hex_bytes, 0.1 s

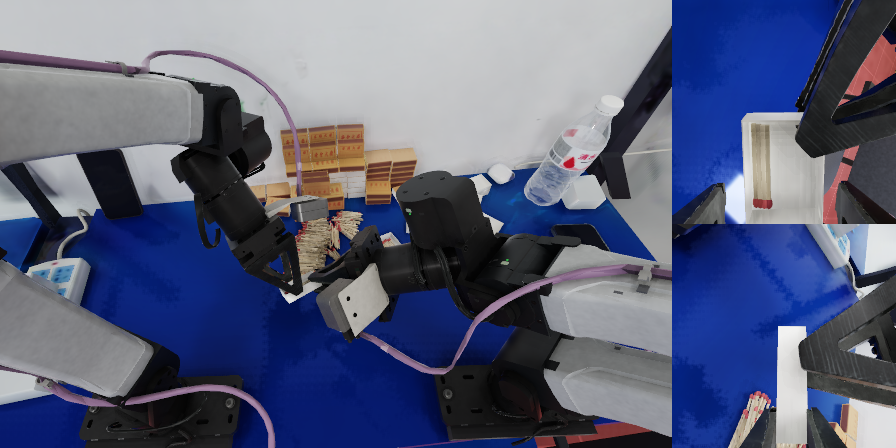R -30 408 209, -88 47 10, -34 -76 56, 12. L -73 408 212, 49 75 -45, 39 -65 -66, 47. Camera 540, -2 80 60, 100 2 0

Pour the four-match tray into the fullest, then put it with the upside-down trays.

800800800800800800E0D8FA7A375A86495B8CA76E
